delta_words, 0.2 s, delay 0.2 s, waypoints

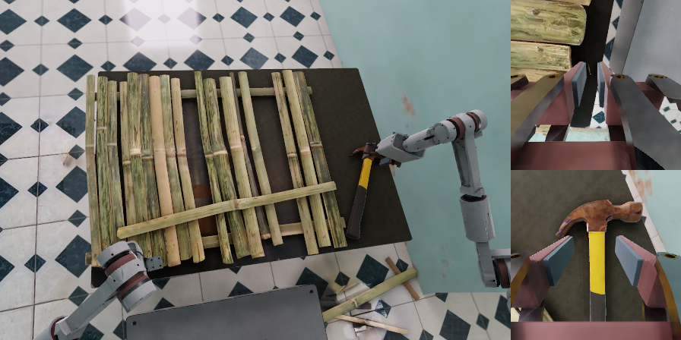R 510 809 383, 8 97 23, 94 0 -33, 49. L -131 843 44, -1 100 -4, 31 -3 -95, 14. Camera 873, 16 92 36, 98 -17 0

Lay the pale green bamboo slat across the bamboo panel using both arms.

R down 5 near 1 tipaway 0 close 1 L right 0 ccw 1 open 1
